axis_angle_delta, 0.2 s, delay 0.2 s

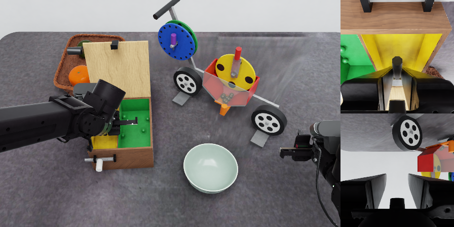R 275 -319 177, 91 0 -42, 0 100 0, 35. L 357 161 96, 59 4 -80, -6 100 0, 12. Camera -138 0 753, 63 -1 -78, 0 -100 1

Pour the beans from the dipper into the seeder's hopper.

right position: 0.0 0.0 0.0; rotation: -0.24 -0.36 0.90 0.1; gripper: 3.7
left position: 0.4 0.2 -0.9; rotation: -0.06 -0.91 0.42 1.6; gripper: 2.4
